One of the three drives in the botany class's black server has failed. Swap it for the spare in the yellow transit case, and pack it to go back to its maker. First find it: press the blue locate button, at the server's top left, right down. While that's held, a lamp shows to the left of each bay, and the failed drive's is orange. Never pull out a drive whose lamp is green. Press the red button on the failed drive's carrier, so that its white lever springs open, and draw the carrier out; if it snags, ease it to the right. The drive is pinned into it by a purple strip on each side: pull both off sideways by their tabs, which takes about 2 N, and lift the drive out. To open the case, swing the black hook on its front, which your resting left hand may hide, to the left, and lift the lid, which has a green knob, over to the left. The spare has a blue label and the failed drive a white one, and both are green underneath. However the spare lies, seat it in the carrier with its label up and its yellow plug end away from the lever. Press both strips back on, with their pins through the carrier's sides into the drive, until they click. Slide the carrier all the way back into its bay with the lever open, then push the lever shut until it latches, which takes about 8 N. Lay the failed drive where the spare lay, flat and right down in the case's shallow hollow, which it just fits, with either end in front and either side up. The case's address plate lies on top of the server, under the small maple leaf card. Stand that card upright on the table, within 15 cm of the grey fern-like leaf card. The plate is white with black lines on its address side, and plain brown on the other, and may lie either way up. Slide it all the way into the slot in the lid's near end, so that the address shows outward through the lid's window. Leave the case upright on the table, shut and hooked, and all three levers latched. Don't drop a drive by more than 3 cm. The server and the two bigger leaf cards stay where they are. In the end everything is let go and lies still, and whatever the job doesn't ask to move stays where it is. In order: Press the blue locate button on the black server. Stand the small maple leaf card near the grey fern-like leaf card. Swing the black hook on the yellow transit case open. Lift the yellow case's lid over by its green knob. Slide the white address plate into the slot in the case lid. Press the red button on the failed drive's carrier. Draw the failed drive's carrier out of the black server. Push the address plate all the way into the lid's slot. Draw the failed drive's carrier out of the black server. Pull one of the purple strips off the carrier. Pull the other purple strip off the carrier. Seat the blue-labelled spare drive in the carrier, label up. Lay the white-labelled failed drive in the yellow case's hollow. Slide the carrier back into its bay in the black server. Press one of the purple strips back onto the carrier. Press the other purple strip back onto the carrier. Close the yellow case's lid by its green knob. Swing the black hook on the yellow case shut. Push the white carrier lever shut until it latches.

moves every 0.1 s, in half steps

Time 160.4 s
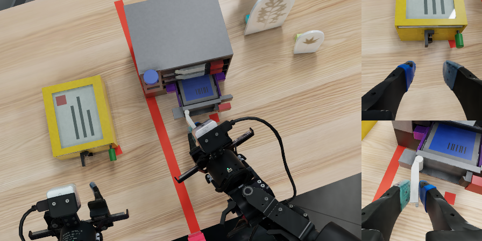C577 R509690295453550573583499555008e568633227 L457681262481564575597501524034e461625175

R495500530
R492500540
R490500545
R490498550
R490498550
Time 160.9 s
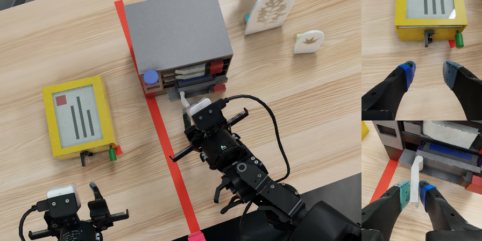C577 R507689305453550573583499555008e564635233 L457681262481564575597501524034e461625175

R491500542
R493500536
R495498530
R496498524
R499498515500502500521
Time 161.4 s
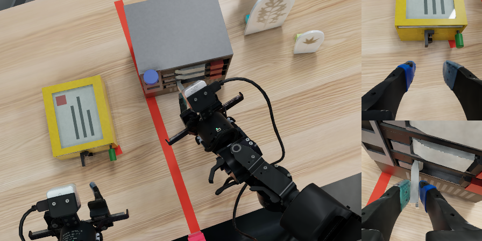C577 R505689311453550573584499555010e561635238 L457681262481564575597501524034e461625175

R499498508500500500521
R501500503500500500515
R505510493
R505514491
R505514491495500496500
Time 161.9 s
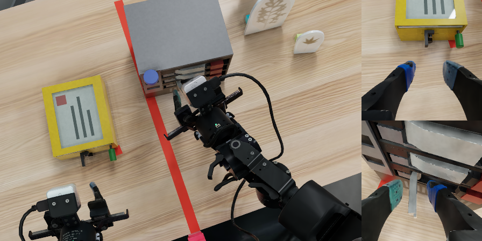C577 R504688314452547574584499555028e561635239 L457681262481564575597501524034e461625175

R505510493
R502506494
R501504496
R517500472506508506500
R532496448515518512500
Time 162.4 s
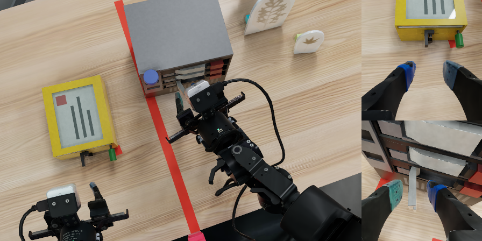C577 R507687311454544578586499551028e561635236 L457681262481564575597501524034e461625175

R531502445512516509500
R505500457508510507486
R488492470510510508486
R471498485506506506479
R468510501499502502485
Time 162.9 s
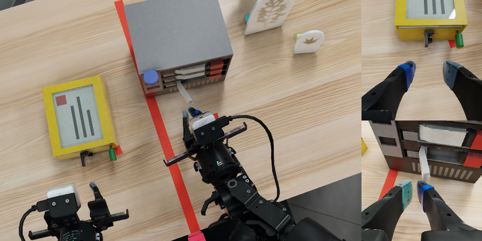C577 R506688302459536584590501543002e560635228 L457681262481564575597501524034e461625175

R486506527
R501498543
R526500539
R541500534e527496525
R540500525e525496520
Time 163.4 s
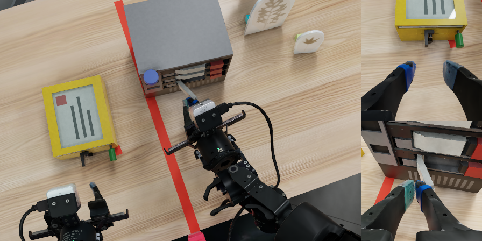C577 R507688308456535583589503546000e559636233 L457681262481564575597501524034e461625175

R534498529502504494500
R528496529
R528496534
R527494531503506499500
R525494530503506499500
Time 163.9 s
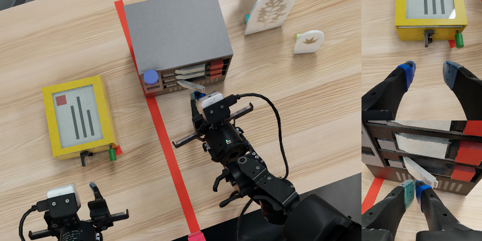C577 R510689311456536582589502546000e561635235 L457681262481564575597501524034e461625175

R523494530503506497500
R524494532503506497500
R524494532503506499500
R524494532504506499500
R521494525505506498500
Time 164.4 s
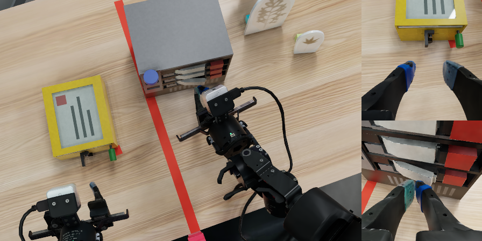C577 R512689314456536582589502546000e562635237 L457681262481564575597501524034e461625175

R517492519503506497500
R513490517503506499500
R513490517504504499500
R511492517504504499500
R511490517504506499500
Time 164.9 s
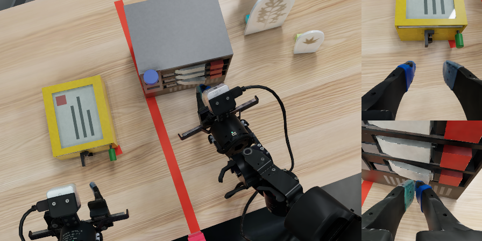C577 R513689315457537583589501545000e562635237 L457681262481564575597501524034e461625175

R508490513
R505494510
R505494508
R504494508
R504494508
R502496505
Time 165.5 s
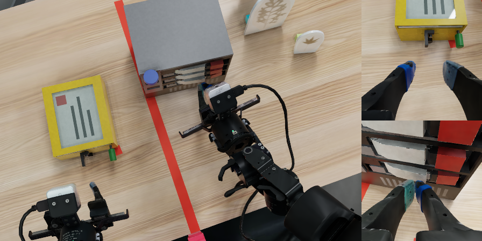C577 R514689315459537583590501544000e562635237 L457681262481564575597501524034e461625175

R501496504
R501496504
R501496504
R501496504
R501496504
R501496504
R501496504
R501496504
R501496504
R501496504
R500496506
R498496510
R495498509
R492502505
R490500505
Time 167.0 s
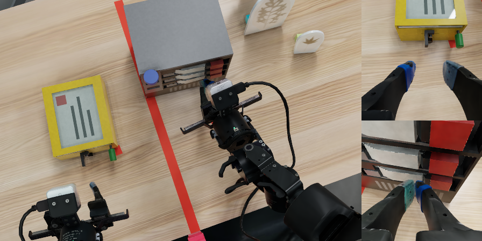C577 R515689317460536584590500543000e562635238 L457681262481564575597501524034e461625175

R490498505
R490498503
R490498503
R497494480499498502514
R501490462499498502507
R503492450
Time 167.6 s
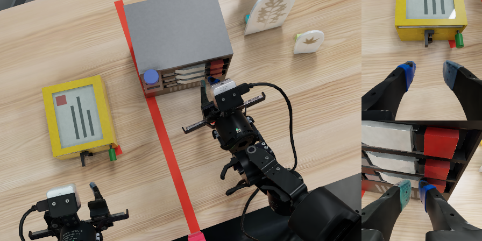C577 R517685317461532586591499541007e564635236 L457681262481564575597501524034e461625175

R496510452494494500500
R495516449490492498540
R496512452492492499540
R497514450491492501526
R496516454489494500508
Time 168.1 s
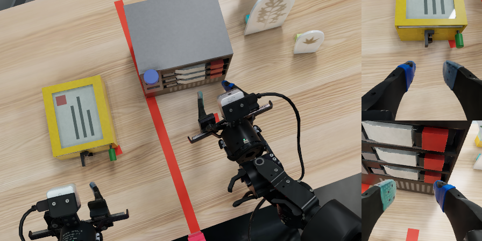C577 R519683312461532586591499541044e568634232 L457681262481564575597501524034e461625175

R494516457492494499500
R493514459492494499500
R494518457489494500500
R494516457491494501500
R495518462489494500500
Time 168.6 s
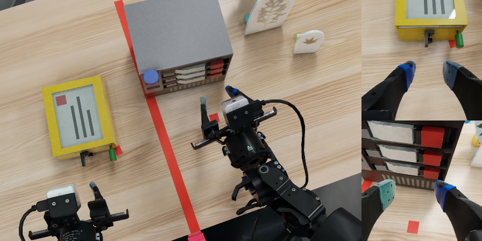C577 R520681309461532587591499541045e570633230 L457681262481564575597501524034e461625175

R491520467490494498500
R489518472492494499500
R487522472491494501500
R487522472491492501500
R487522472489492500500
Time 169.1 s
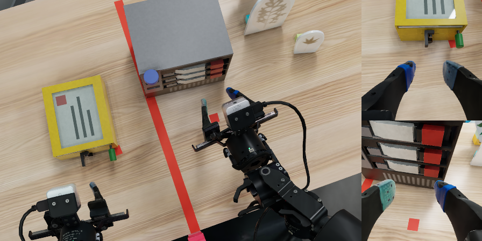C577 R521682308461533586591499542045e571632229 L457681262481564575597501524034e461625175

R491516478492496499500
R493510485
R495504492
R495502496
R497502497
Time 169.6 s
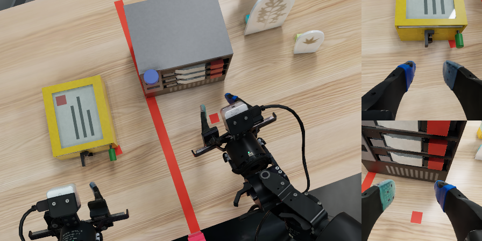C577 R520683306460535585590500543045e571632228 L457681262481564575597501524034e461625175

hold
hold
hold
hold
hold
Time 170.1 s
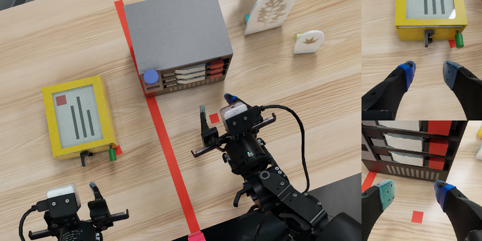C577 R520683306460535585590500543045e571632228 L457681262481564575597501524034e461625175

hold
hold
hold
hold
hold
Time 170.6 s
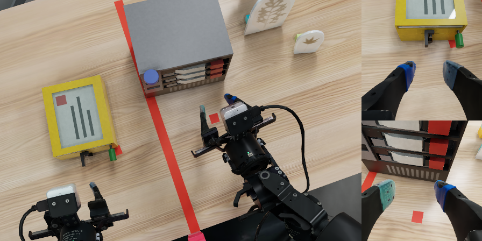C577 R520684306460535584590500543045e571632228 L457681262481564575597501524034e461625175

hold
hold
hold
